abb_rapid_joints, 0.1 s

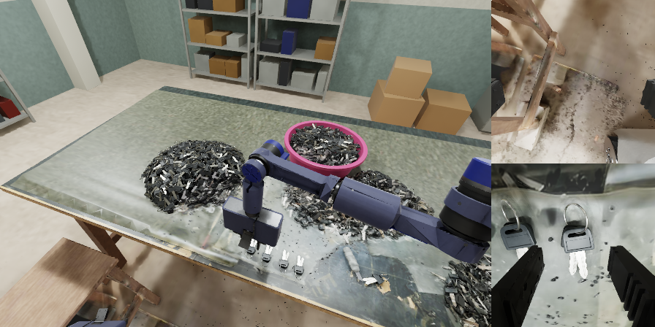R joints 4 99 11 -48 67 88 -99, 568 -20 52, 0 0 -100, 41 91 0, 39. L joints 73 89 -78 -81 9 46 -17, 444 434 -234, 51 1 -86, 2 -100 0, 82. Base. Camera 217 0 669, 75 -1 -66, 0 -100 1
T_ROB_R: MoveAbsJ [4.4,99.5,11.4,-48.4,66.8,88.5,-99.3], vmax, fine, tool0;
T_ROB_R: g_MoveTo 38.7;
T_ROB_L: MoveAbsJ [72.8,88.9,-78.2,-81.3,9.3,45.7,-17.4], vmax, fine, tool0;
T_ROB_L: g_MoveTo 82.0;
Set_base [0.0,0.0,0.0];

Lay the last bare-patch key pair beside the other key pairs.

T_ROB_R: MoveAbsJ [4.6,97.7,11.3,-49.9,67.3,88.4,-97.2], vmax, fine, tool0;
T_ROB_R: g_MoveTo 37.5;
